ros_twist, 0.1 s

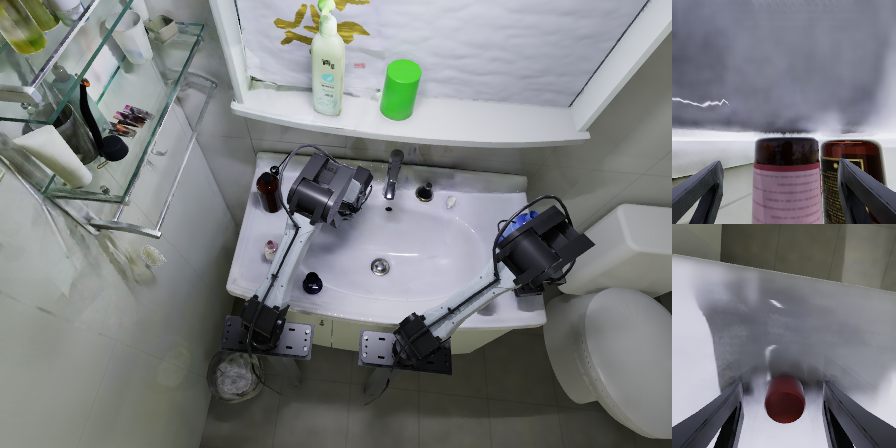R 235 -493 17, 3 -18 -98, -98 -18 0, 54. L 457 118 28, 41 70 -59, -87 49 -1, 78. Camera -174 -3 1031, 48 3 -88, 10 -100 2

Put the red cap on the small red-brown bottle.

right_twist: {linear: {x: 0.000, y: 0.000, z: 0.000}, angular: {x: 0.00, y: 0.00, z: 0.00}}
right_gripper: {position: 0.049}
left_twist: {linear: {x: 0.000, y: 0.000, z: 0.000}, angular: {x: 0.00, y: 0.00, z: 0.00}}
left_gripper: {position: 0.074}
